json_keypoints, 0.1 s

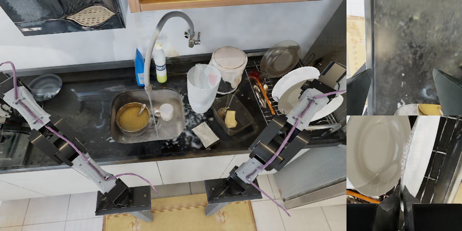R 270 -566 406, 38 -64 -67, -92 -30 -24, 3. L 279 558 379, -6 48 -88, 100 8 -2, 86. Camera -164 17 1087, 52 -2 -85, -9 -100 -3
{"right": {"points": [224.4, -489.3, 486.5, 280.5, -562.8, 409.1, 259.1, -569.7, 403.6]}, "left": {"points": [286.2, 500.4, 483.8, 331.7, 562.3, 377.5, 226.1, 553.3, 379.9]}}

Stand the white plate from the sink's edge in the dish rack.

{"right": {"points": [230.7, -485.5, 468.9, 280.6, -558.1, 386.8, 261.9, -563.8, 382.8]}, "left": {"points": [286.3, 500.5, 483.8, 332.4, 562.5, 377.6, 225.8, 553.4, 380.0]}}
